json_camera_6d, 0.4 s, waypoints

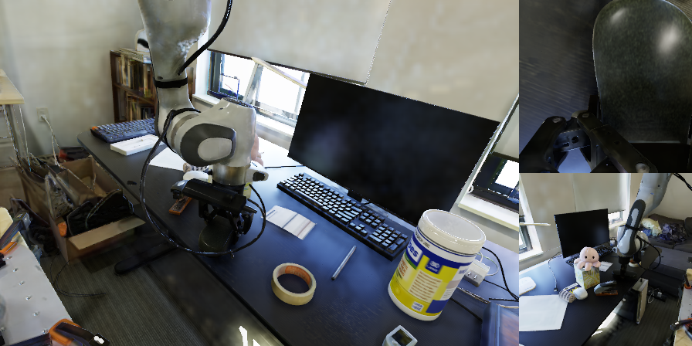R -96 162 714, -16 89 42, -92 -29 27, 70. Camera 466, 16 -89 -42
{"arm": {"position": [-0.096, 0.162, 0.714], "rotation": [-0.365, 0.343, -0.866, -0.917, -0.291, 0.272], "gripper": 0.070}}

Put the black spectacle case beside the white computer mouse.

{"arm": {"position": [-0.098, 0.161, 0.712], "rotation": [-0.364, 0.335, -0.869, -0.918, -0.288, 0.274], "gripper": 0.030}}
